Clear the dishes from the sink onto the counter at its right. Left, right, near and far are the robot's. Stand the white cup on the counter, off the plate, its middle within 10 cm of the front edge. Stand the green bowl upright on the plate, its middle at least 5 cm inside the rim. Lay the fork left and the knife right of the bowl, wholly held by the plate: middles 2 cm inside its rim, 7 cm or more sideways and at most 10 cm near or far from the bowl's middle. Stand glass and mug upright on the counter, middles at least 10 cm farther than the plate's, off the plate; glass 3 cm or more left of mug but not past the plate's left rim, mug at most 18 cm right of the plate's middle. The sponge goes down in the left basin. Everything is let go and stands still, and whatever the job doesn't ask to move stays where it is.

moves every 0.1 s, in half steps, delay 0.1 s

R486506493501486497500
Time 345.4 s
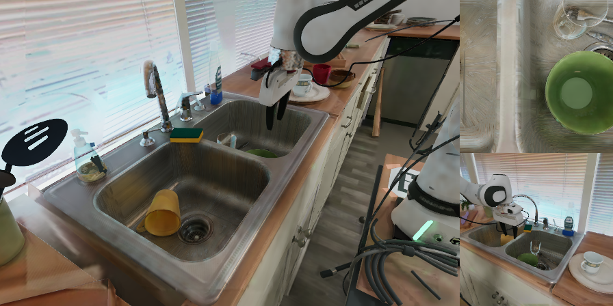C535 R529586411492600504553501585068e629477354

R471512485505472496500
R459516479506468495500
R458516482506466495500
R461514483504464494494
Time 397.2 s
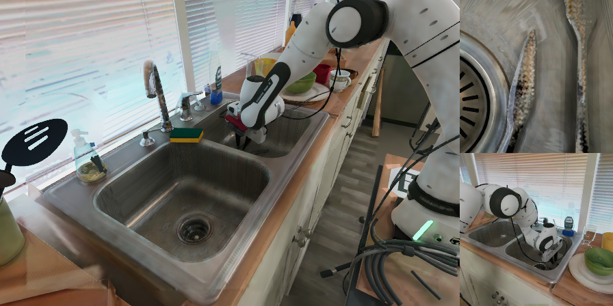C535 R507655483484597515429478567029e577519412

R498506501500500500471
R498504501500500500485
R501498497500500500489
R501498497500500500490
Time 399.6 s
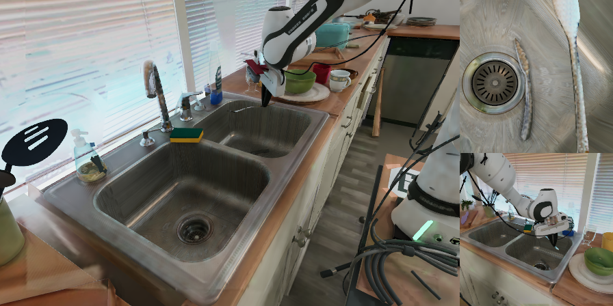C535 R530601477493599516471483594005e602485387

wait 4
R525498510498512501496
R550494521497526499496
R568492528497534499496
R567488524497536499496
R538494511497520499496
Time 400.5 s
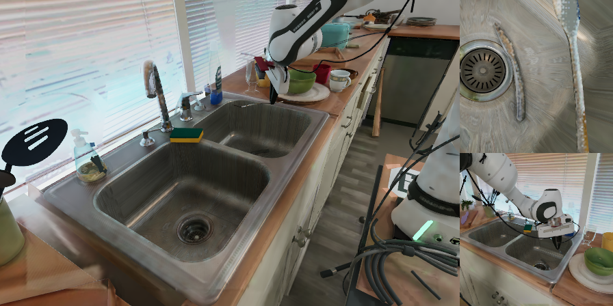C535 R542600483497599515494485599004e604484387

R540496514497520499496
R551494518497530499497
R545494516497520499497
R543490515497520499497
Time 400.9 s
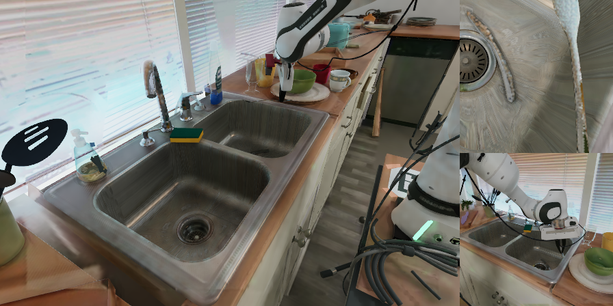C535 R552599487500599514509486599004e606484388

R544494514498530501497
R542494518497520499497
R544494519497520499497
R545492516496530500497
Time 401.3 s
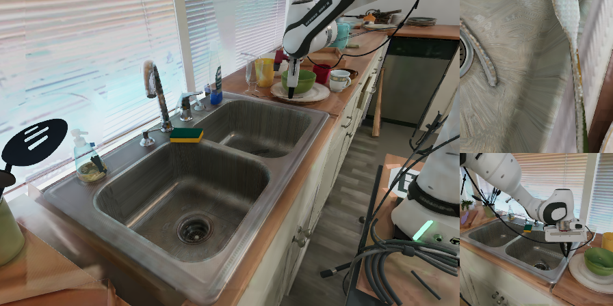C535 R559598490502599512527487595004e608484388

R541494516497520499497
R543496517497520499497
R545496516497530499497
R542496518497520499497
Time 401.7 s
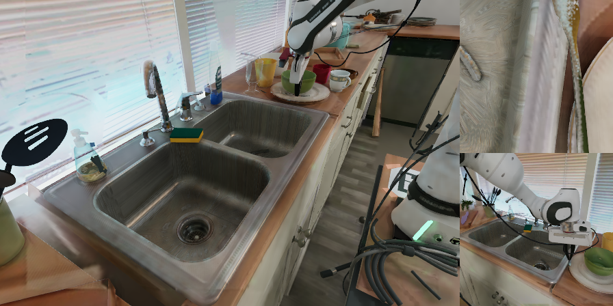C535 R570598494505599510546489588004e609484389

R539502517498516501497
R533514513498524501497
R533526513497518499497
R512530507
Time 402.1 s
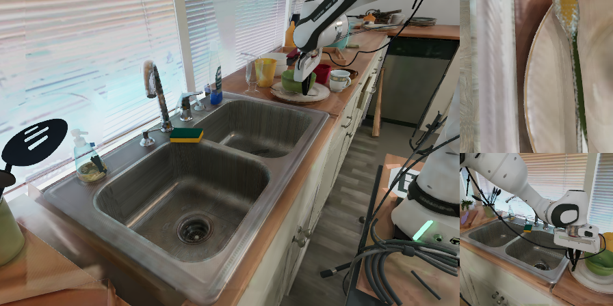C535 R579600498508599508557489581004e609484391

R489522496
R494512496
R501504497500500500517
R501504497500500500517
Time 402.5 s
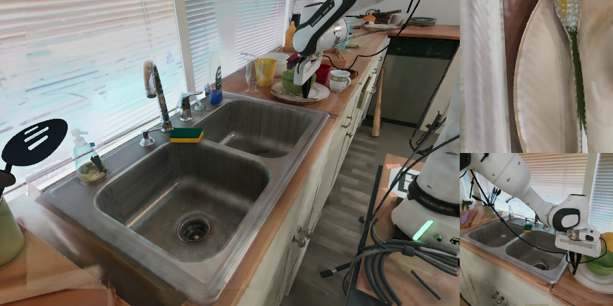C535 R577602498507599508557489581008e608486393

R501504497500500500512
hold
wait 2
R498470496
R497438493
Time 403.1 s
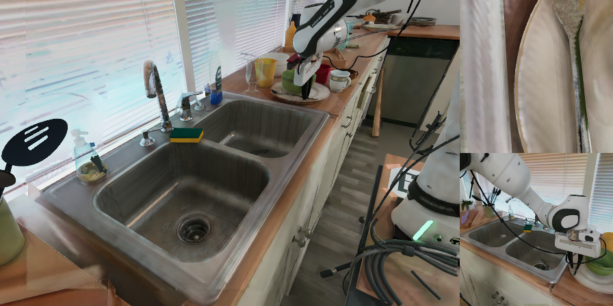C535 R577602498507599509557489581020e609485391

R484406485498496501500
R475400481498492501500
R450422473496480500510
R431440466496472500510
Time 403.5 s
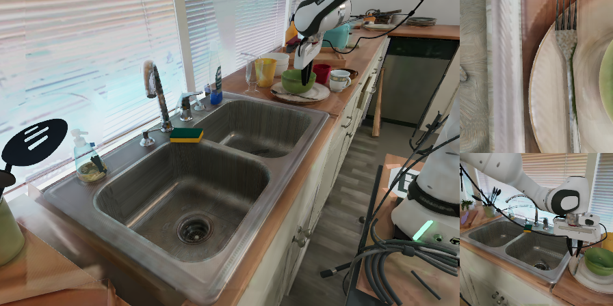C535 R571582495506599508550490586025e613482386

R432458468496474500510
R446462475496480502506
R479480488496490502500
R496492495
